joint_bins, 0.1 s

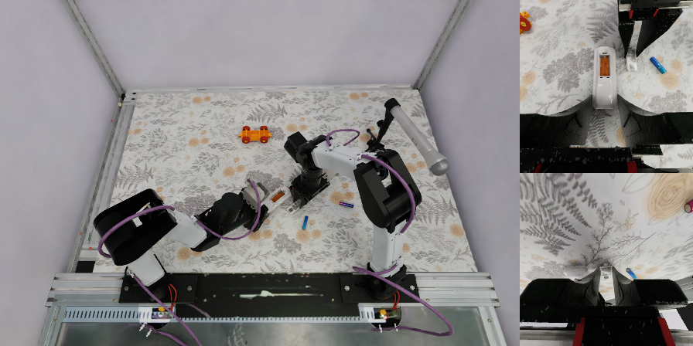R joints 32 111 73 -54 1 82, 261 -104 14, -2 -3 -100, -76 -65 4, 23. L joints -52 95 21 48 -3 -2, 235 17 19, 59 -67 -44, -75 -66 1, 46. Camera -179 -5 954, 50 3 -86, 0 -100 -3

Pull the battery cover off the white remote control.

128 129 129 127 127 127 107 128 128 128 128 128 128 3
